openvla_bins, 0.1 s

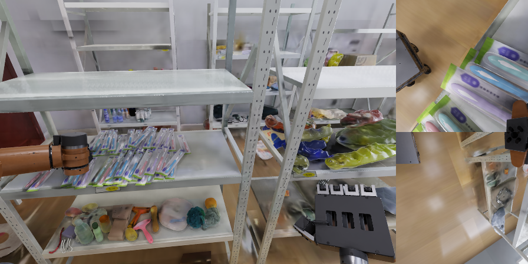R 383 244 544, 40 60 70, -75 65 -13, 47, tips -96 -74 149, -100 -121 152, -76 -139 151, -37 -90 44, -18 -109 36. L -603 187 933, 13 84 52, -99 6 15, 47, tips -97 74 149, -104 121 138, -78 139 145, -36 90 43, -18 109 35. Base. Head 14 28. Camera 619, 0 -88 -47

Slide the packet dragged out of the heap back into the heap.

128 128 128 128 128 128 78 128 128 128 128 128 128 128 128 128 128 128 128 128 128 128 134 127 129 128 133 130 78 128 128 128 128 128 128 128 128 128 128 128 128 128 128 128 128 128 128 128 128
